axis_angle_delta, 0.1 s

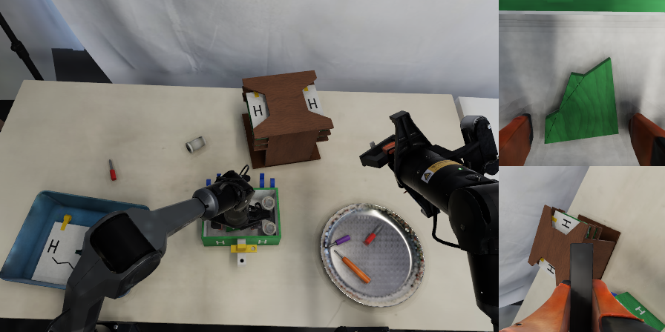R 292 -250 398, 71 6 -70, -60 -46 -65, 14. L 283 10 20, -1 0 -100, 5 -100 0, 68. Camera 7 -12 878, 46 -1 -89, 3 -100 2

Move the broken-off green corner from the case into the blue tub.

right position: 0.0 0.0 0.0; gripper: 0.0
left position: 0.2 0.0 -0.3; rotation: -0.58 -0.64 -0.50 0.5; gripper: 6.8
